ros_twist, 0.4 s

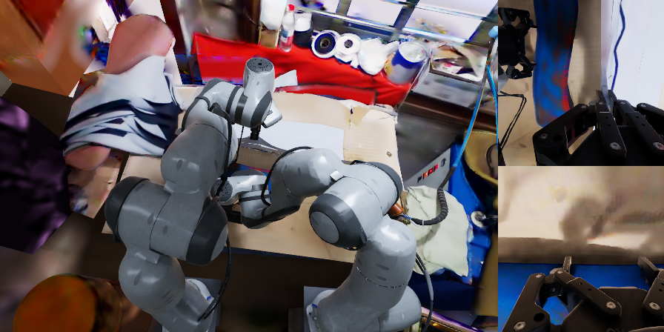R 406 126 21, 34 -6 -94, 15 99 -1, 88. L 549 59 240, 0 0 -100, 100 -6 0, 9. Camera -25 55 1163, 44 2 -90, 7 -100 1

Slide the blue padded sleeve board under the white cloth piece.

right_twist: {linear: {x: 0.121, y: -0.064, z: 0.003}, angular: {x: 0.00, y: -0.11, z: 0.01}}
right_gripper: {position: 0.088}
left_twist: {linear: {x: -0.002, y: 0.015, z: 0.090}, angular: {x: 0.00, y: 0.01, z: -0.01}}
left_gripper: {position: 0.000}
